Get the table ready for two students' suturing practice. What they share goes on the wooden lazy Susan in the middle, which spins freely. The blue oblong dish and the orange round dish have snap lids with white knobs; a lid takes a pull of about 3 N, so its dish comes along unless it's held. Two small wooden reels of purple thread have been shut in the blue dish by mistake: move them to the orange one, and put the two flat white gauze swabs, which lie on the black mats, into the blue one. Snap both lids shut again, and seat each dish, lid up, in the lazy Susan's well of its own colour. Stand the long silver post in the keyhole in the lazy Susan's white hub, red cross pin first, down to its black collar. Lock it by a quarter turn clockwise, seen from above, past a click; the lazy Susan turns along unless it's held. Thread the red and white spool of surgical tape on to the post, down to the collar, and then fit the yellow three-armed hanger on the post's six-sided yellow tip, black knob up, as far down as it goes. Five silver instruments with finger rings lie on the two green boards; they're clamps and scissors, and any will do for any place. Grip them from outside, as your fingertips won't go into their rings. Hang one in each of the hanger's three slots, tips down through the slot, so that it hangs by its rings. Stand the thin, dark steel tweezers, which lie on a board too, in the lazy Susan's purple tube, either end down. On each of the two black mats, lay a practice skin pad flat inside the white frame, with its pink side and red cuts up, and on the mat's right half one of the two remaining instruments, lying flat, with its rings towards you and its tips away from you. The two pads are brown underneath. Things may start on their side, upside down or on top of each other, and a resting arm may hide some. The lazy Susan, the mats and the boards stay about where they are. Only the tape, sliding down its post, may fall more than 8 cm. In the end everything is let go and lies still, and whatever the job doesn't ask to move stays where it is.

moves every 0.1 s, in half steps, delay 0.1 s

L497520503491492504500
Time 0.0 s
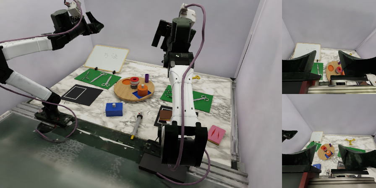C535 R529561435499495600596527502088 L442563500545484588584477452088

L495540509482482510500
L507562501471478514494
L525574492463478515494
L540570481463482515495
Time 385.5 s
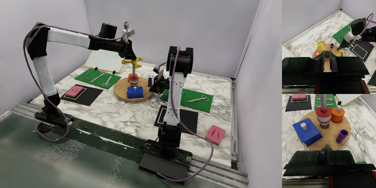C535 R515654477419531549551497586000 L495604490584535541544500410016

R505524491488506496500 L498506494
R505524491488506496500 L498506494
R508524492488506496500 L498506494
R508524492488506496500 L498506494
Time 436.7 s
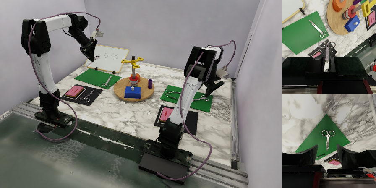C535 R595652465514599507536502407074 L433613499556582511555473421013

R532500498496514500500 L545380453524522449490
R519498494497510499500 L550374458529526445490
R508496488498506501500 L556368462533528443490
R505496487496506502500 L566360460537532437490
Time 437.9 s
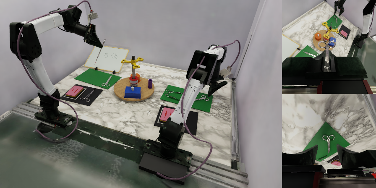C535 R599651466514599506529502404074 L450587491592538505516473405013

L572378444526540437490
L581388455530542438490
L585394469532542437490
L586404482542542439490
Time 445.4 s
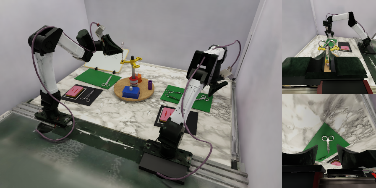C535 R599652466514599506529501404074 L476595491598485486486501401013

L508552494499502507490
L508550492498502505490
L506548493498504505490
L504540494
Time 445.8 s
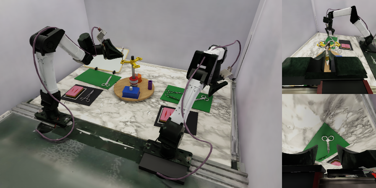C535 R599652466514599506529501404074 L476602491598488488488499401013

L504530494504504500490
L504520494506504500490
L504518494504504500490
L502518495
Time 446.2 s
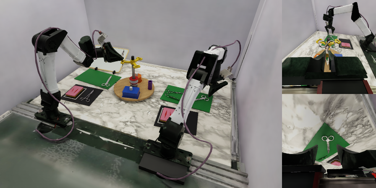C535 R599652466514599506529501404074 L476606491599489488488498401013

L502512495
L502508495
L503504497
L503504497
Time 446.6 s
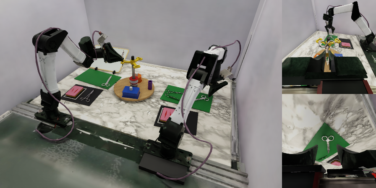C535 R599652466514599506529501404074 L476607491599489488488498401013

L503504497
L503504497
L503504497
L503504497
L503502497
L502502495
L502498495
L502496495
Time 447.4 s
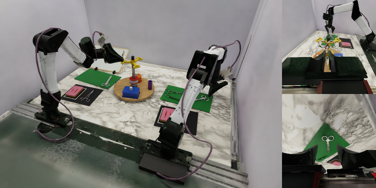C535 R599652466514599506529501404074 L476607491599489488487498401013

L501496497
L501496497
L502496499
L502496499
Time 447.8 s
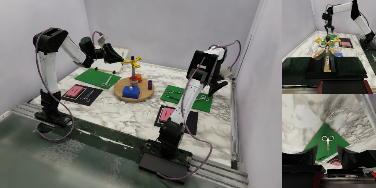C535 R599652466514599506529501404074 L476607490598489486486499401013

L503496501
R503502503503498497500 L503496501500500500518
R508506508505496496500 L501496502500500500518
R509518507505496496500 L501496502500500500517
R511526506507496495500
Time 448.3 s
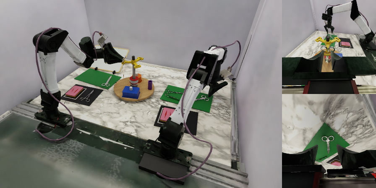C535 R599652466514599506529501404074 L476607490598489486486500401029

R509544501503496497500 L492500497500502500500
R507554497500498500500 L485500491502504499500
R511544500 L475498491502506499500
R512540502 L464498491
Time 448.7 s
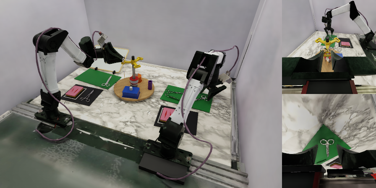C535 R599659465514599505530501405074 L476606490598489484484502401030

R507540497500500500500 L449500497494502502500
R506534493 L439504504491498504500
R507524497 L446508501489498505500
R507520495 L454498498491498504500
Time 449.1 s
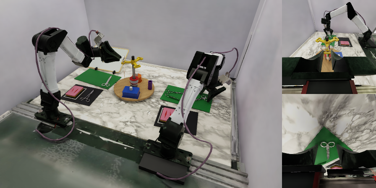C535 R599661466514599506530501405074 L471605491598489483483503401030

R504516494 L464488496493498503500
R502512495 L465484499494498502500
R502512495 L470484500494496502500
R502512495 L474484500494496502500
